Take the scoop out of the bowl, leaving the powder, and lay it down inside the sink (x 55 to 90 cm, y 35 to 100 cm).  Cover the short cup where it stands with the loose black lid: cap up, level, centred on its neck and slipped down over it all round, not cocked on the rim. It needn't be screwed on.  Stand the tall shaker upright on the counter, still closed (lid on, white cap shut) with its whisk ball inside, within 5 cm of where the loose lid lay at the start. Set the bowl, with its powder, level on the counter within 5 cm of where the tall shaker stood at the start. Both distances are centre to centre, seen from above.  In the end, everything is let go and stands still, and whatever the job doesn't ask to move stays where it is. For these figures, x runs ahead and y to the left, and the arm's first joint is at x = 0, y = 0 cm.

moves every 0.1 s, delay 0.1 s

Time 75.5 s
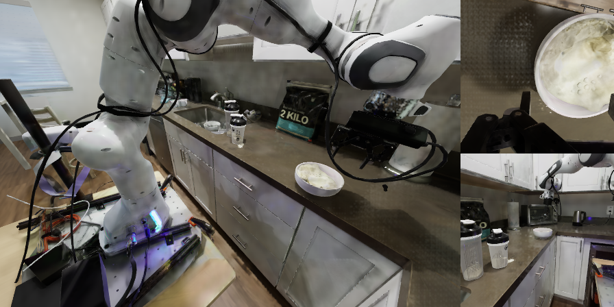C531 R588569358496598518422486561084e474481356

R488501496497502501500
R491503496497502501500
R493501496497502501500
R495498497497502500500
R497496498
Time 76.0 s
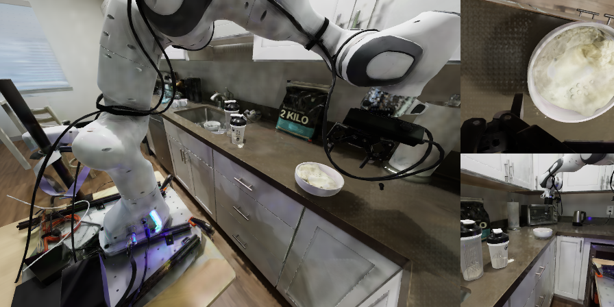C531 R586570357494599516423485562088e472480356

R499496499
R500498499
hold
R502502499
R502502500
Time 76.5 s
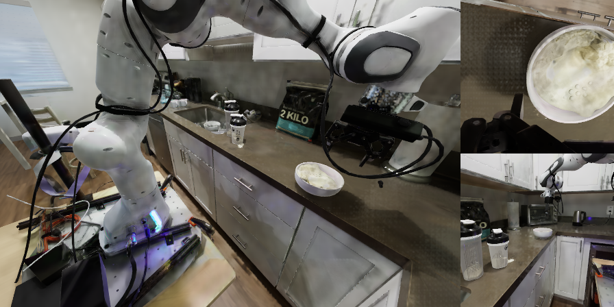C531 R585569357495599515423487563088e471478356

R502501500
hold
hold
hold
hold
